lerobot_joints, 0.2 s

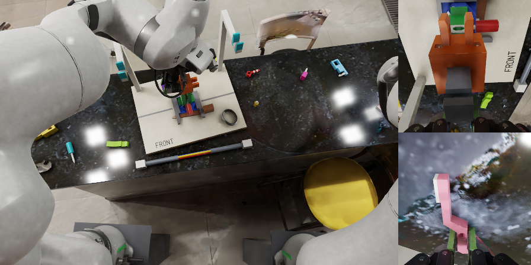R joints -7 34 -26 -117 0 144 -72, 459 -661 17, -19 -17 -97, 69 -73 0, 12. L joints -8 6 -18 -124 15 118 40, 465 124 183, -9 26 -96, -95 -31 0, 18. Camera 75 5 917, 32 2 -95, 4 -100 -1
{"right_j1.pos": -7.5, "right_j2.pos": 34.0, "right_j3.pos": -26.0, "right_j4.pos": -116.9, "right_j5.pos": 0.3, "right_j6.pos": 143.8, "right_j7.pos": -71.9, "right_grip.pos": 14, "left_j1.pos": -7.6, "left_j2.pos": 6.5, "left_j3.pos": -18.3, "left_j4.pos": -123.7, "left_j5.pos": 14.7, "left_j6.pos": 117.8, "left_j7.pos": 39.5, "left_grip.pos": 21}

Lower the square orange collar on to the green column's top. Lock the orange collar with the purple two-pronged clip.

{"right_j1.pos": -6.9, "right_j2.pos": 34.2, "right_j3.pos": -26.5, "right_j4.pos": -116.8, "right_j5.pos": -0.3, "right_j6.pos": 143.6, "right_j7.pos": -71.2, "right_grip.pos": 0, "left_j1.pos": -7.8, "left_j2.pos": 7.0, "left_j3.pos": -18.4, "left_j4.pos": -123.0, "left_j5.pos": 14.7, "left_j6.pos": 117.5, "left_j7.pos": 39.2, "left_grip.pos": 0}
